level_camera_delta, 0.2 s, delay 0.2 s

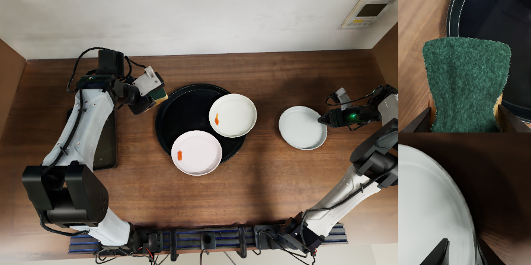R 480 762 348, -43 87 25, 89 34 31, 22. L -171 629 367, 32 86 39, 59 15 -79, 50. Camera 794, 0 93 36, 100 0 0

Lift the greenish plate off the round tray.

R503416522505501500503 L500500500500500500490
